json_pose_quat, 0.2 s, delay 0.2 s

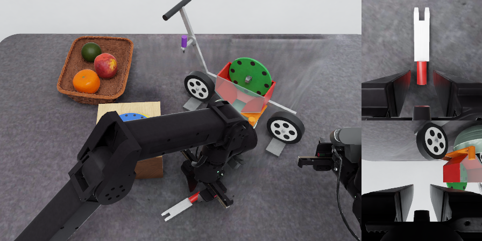R 276 -320 177, 91 1 -42, -1 100 0, 25. L 229 -46 21, -13 20 -97, 84 55 0, 33. Camera -138 0 753, 63 -1 -78, 0 -100 1
{"right": {"position": [0.276, -0.320, 0.177], "rotation": [0.538, -0.004, 0.843, 0.004], "gripper": 0.025}, "left": {"position": [0.229, -0.046, 0.021], "rotation": [0.108, -0.472, -0.873, -0.057], "gripper": 0.033}}

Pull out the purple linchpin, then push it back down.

{"right": {"gripper": 0.026}, "left": {"position": [0.273, -0.042, 0.079], "rotation": [-0.025, -0.434, -0.900, -0.032], "gripper": 0.034}}
